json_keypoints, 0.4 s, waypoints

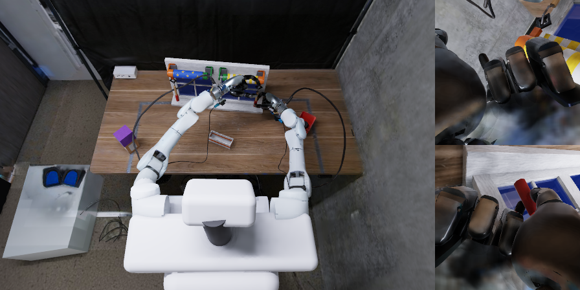R 710 -187 113, 21 75 -63, -95 31 6, 15, tips -19 -149 241, -20 -174 242, -5 -142 145, 20 -138 143, 37 -147 131. L 605 -159 349, -24 -92 -31, 97 -26 3, 51, tips -47 136 233, -47 198 231, -20 155 132, 0 156 130, 15 166 116. Camera -180 -10 1308, 46 2 -89, 2 -100 -2
{"right": {"points": [685.5, -276.9, 188.5, 726.7, -192.5, 111.9, 693.8, -181.7, 113.9], "thumb": [-19.0, -148.9, 240.9], "index": [-19.5, -173.8, 241.8], "middle": [-5.0, -142.1, 144.8], "ring": [20.4, -138.0, 143.3], "little": [36.7, -147.4, 131.1]}, "left": {"points": [633.5, -48.6, 385.7, 639.5, -168.5, 349.9, 570.6, -150.0, 347.8], "thumb": [-47.0, 136.2, 232.9], "index": [-47.1, 198.1, 230.9], "middle": [-19.7, 154.6, 132.4], "ring": [0.2, 155.6, 130.2], "little": [14.8, 166.0, 116.0]}}

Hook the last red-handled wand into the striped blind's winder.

{"right": {"points": [688.8, -281.2, 182.3, 723.0, -194.7, 105.9, 704.0, -188.5, 107.0], "thumb": [-19.0, -148.9, 241.0], "index": [-19.7, -174.3, 242.0], "ring": [20.5, -137.9, 143.5]}, "left": {"points": [633.4, -48.7, 385.9, 640.8, -168.8, 350.0, 569.3, -149.8, 347.9], "thumb": [-46.9, 136.7, 232.8], "index": [-46.8, 197.4, 230.8]}}
